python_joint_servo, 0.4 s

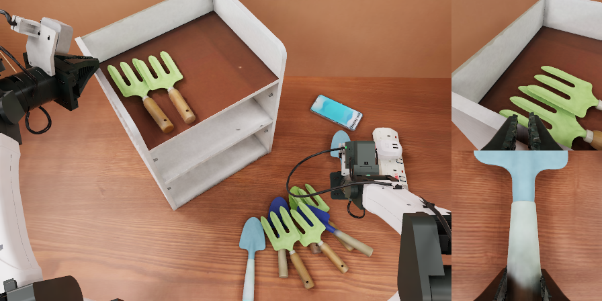R joints 2 100 49 -12 9 -2, 373 -267 30, 44 -14 -89, -1 -99 15, 22. L joints 20 90 104 -48 46 26, 420 284 414, 80 -46 -39, -50 -86 -1, 7. Camera 4 7 861, 48 5 -87, 4 -100 -3
right.servo_j([0.036, 1.747, 0.854, -0.209, 0.152, -0.037])
right.gripper.move(0.022)
left.servo_j([0.355, 1.575, 1.813, -0.832, 0.797, 0.461])
left.gripper.move(0.007)

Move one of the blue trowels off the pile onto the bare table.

right.servo_j([0.030, 1.765, 0.827, -0.195, 0.126, -0.051])
right.gripper.move(0.000)
left.servo_j([0.356, 1.586, 1.817, -0.850, 0.796, 0.464])
left.gripper.move(0.006)
